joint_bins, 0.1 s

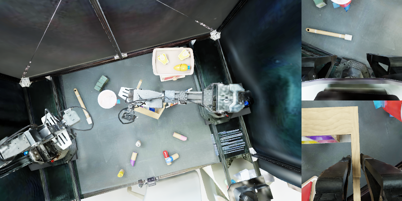R joints -18 15 -4 -4 67 -70, 157 -27 151, 12 15 -98, 58 79 19, 10. L joints 19 -32 26 2 89 -4, 77 279 253, 5 -9 -99, -92 -39 -1, 60. Camera 41 -83 1002, 9 -3 -100, -25 -97 0

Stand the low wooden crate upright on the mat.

133 128 129 121 128 124 0 128 128 128 128 128 128 255
